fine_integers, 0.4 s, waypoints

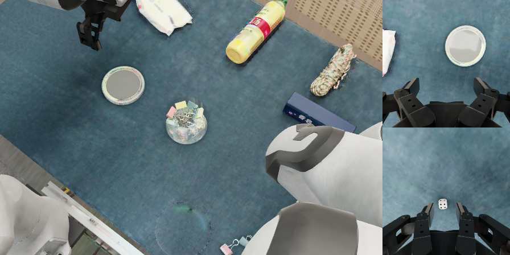R 375 -193 51, -8 11 -99, -80 -60 0, 36. L 425 381 131, 0 0 -100, -98 -17 0, 85. Camera 55 -116 902, 34 24 -91, 58 -82 0
37530,-19320,5108,-27476,13840,1865,3577,42474,38084,13117,-24051,20199,-33,8484

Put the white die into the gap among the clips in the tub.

37573,-18692,2352,-28140,12426,1953,3571,42467,38084,13109,-24053,20198,-34,8479
